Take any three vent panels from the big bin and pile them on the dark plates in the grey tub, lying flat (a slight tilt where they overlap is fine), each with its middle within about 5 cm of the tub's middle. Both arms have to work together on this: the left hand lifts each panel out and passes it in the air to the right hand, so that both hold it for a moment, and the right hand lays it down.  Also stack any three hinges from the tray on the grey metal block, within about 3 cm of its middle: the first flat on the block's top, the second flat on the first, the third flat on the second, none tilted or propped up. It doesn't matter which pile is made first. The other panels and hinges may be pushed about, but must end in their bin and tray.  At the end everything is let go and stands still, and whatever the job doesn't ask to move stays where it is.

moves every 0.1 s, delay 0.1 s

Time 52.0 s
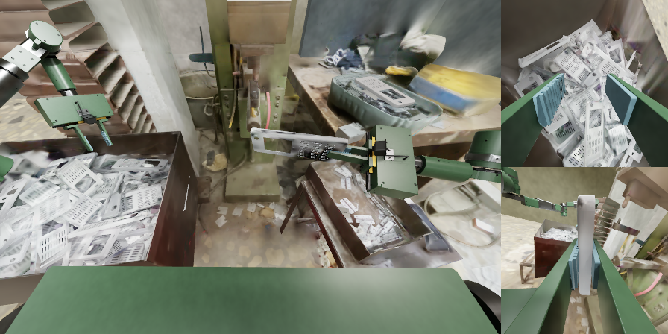C551 R549568323404503528526470592011e685533263 L372598357519586453453465419050e344557313 E500550

R559471507512508487490 L451513519499512525500
R558474517513508486490 L452517517499512524500
R556476524514508485490 L453521516499512523500
R552480532514509484490 L461529507500509518500e501503501
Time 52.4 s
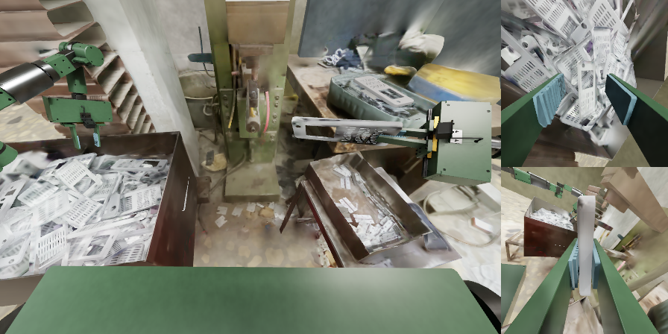C551 R574558327410516540528452583011e687523234 L351605365479585452454448428050e352551318 E500550

R549485538514510483490 L470535498500506512500e492506495
R546489543513510483490 L478536491499503505500
R544491546512510483490 L486536489
R544492547512510483490e487472509 L490531489
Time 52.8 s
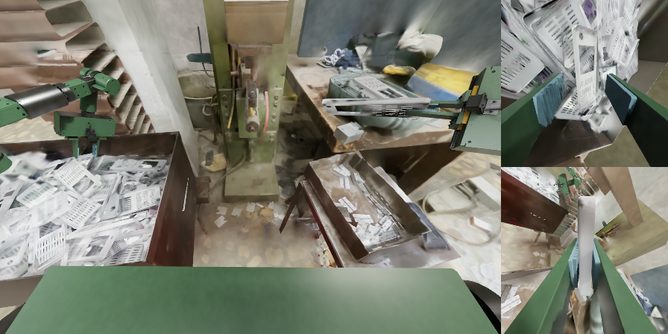C551 R594552344422528556524431568011e682513228 L340619364463581454456441432050e350555317 E500550

R543492546512509483490 L492525491
R543493547512510484490 L495517494
R543493547512510484490 L497511495
R543493546512510483490 L498505497
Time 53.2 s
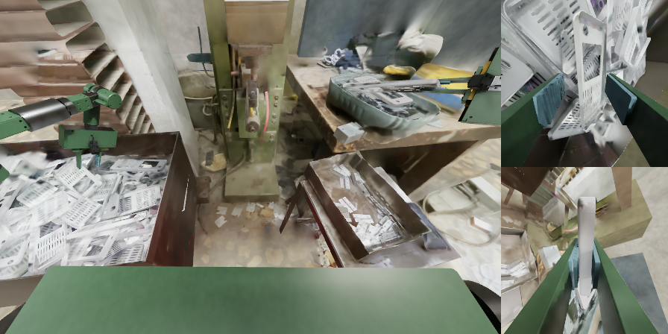C551 R613548364439533572514415551011e678504233 L337629361463581454456441432050e347559314 E500550

R543493546512510483490 Le499494500
R543493547512509484490 Le500493501
R542493547512509484490
R525503546508507488490e492495535
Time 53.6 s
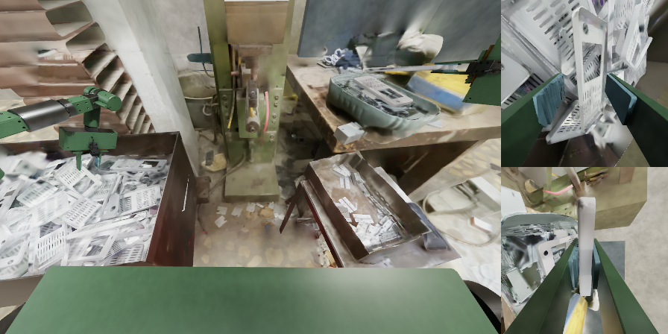C551 R631545383458531585497406533011e675500242 L337630360463580454456441432050e346559314 E500550

R509511546505504493490
R498520536502502497490
R493525526
R494523514
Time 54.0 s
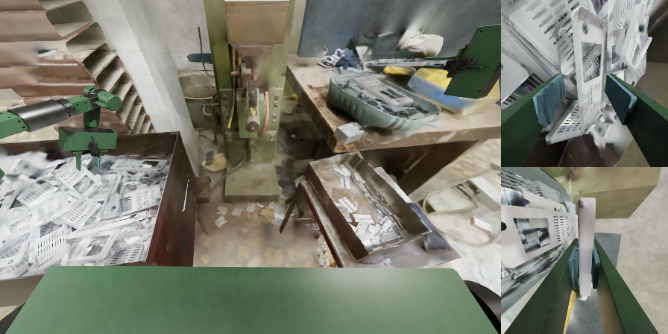C551 R634549400466529589490404527011e674501256 L337630360463581454456441432050e346558314 E500550

R499520505
R501515501
R500512500
R500507500
